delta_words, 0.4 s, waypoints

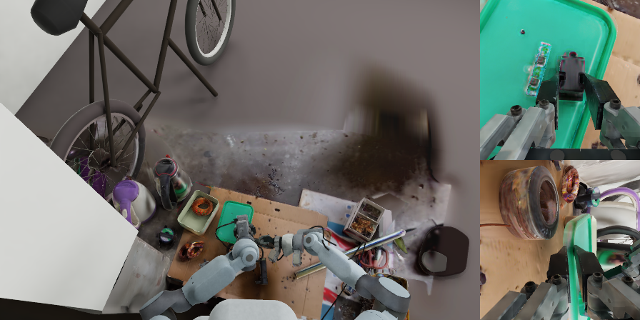R 19 1366 339, -94 31 13, -30 -95 9, 8. L 4 1351 418, -2 79 61, 99 -8 14, 23. Camera 1439, -1 88 48, 100 1 0

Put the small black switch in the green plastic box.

R down 1 tipaway 0 close 8 L left 20 up 31 near 1 tipaway 1 ccw 5 tipright 1 close 23
